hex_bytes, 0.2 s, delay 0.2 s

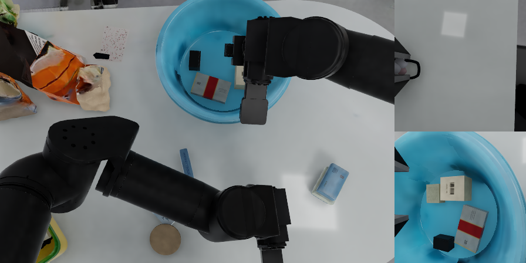R 108 666 390, 3 86 51, -100 0 5, 56. L 129 832 42, 1 100 0, -100 1 -9, 20. Camera 848, 0 95 30, 100 0 0

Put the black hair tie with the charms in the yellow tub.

80080080080080080076C8058CF6A97F2807865DEB
